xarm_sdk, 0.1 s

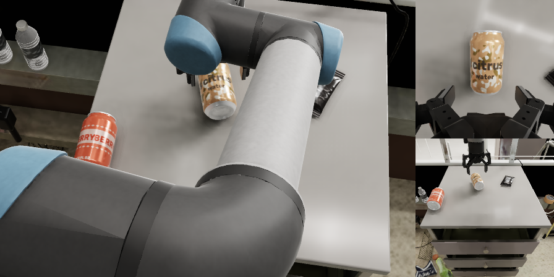R 728 17 107, 0 0 -100, 27 -96 0, 85. Camera 157 -35 909, 48 6 -87, 12 -99 0
arm.set_servo_cartesian([728.1, 17.5, 107.5, -180.0, 0.1, 15.9])
arm.set_gripper_position(850)

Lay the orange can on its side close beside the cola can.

arm.set_servo_cartesian([747.4, 20.2, 94.4, -180.0, 0.1, 15.3])
